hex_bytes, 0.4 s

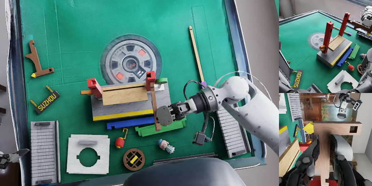R 60 927 84, -93 0 -37, 0 -100 -1, 18. L -333 817 43, 70 3 71, 70 -16 -69, 120. Camera 1147, 0 98 17, 100 0 0

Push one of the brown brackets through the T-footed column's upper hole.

7C48057F2800800800FFF800800800800800800000
